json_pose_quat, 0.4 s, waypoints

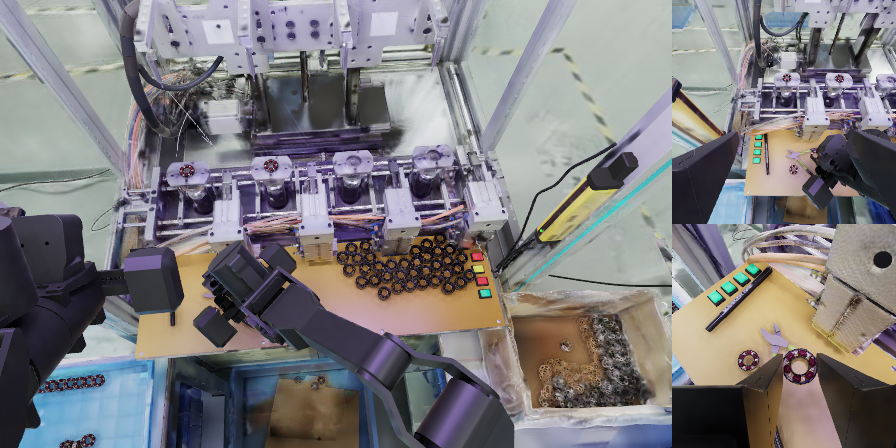R 414 173 93, 46 47 -76, 71 -70 0, 20. L 355 252 388, 75 0 -66, 1 -100 1, 86. Camera 149 22 832, 45 -5 -89, -9 -100 1
{"right": {"position": [0.414, 0.173, 0.093], "rotation": [0.136, -0.865, -0.360, -0.322], "gripper": 0.020}, "left": {"position": [0.355, 0.252, 0.388], "rotation": [0.001, 0.910, 0.005, 0.414], "gripper": 0.086}}

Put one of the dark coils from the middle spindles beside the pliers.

{"right": {"position": [0.416, 0.176, 0.071], "rotation": [0.135, -0.865, -0.360, -0.323], "gripper": 0.013}, "left": {"rotation": [0.002, 0.910, 0.005, 0.414]}}
